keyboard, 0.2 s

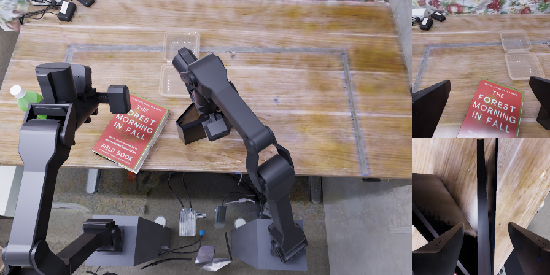R 7 744 341, 5 100 4, 38 2 -93, 49. L -261 606 353, 4 64 76, 100 -3 -3, 86. Camera 882, 0 94 35, 100 0 0

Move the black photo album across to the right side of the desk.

R> f23
